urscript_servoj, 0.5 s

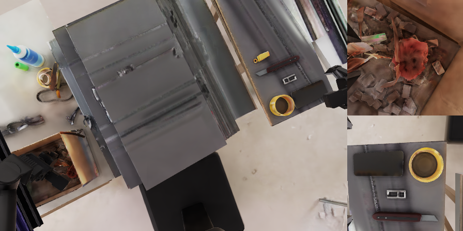R joints 130 -85 -105 -79 0 -20 57, 323 -627 254, 11 1 -99, 99 6 11, 107. L joints 113 128 74 -50 -35 -44 -33, 418 455 74, 0 0 -100, -56 83 0, 39. Camera 399 -27 1133, 2 -4 -100, -34 -94 3
servoj([2.2746, -1.4770, -1.8340, -1.3710, -0.0059, -0.3454, 0.9984]) # right
rq_move(0) # right
servoj([1.9649, 2.2293, 1.2931, -0.8641, -0.6071, -0.7738, -0.5716]) # left
rq_move(162) # left

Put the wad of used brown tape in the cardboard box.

servoj([1.9654, 2.2288, 1.2941, -0.8657, -0.6074, -0.7734, -0.5716]) # left
rq_move(105) # left
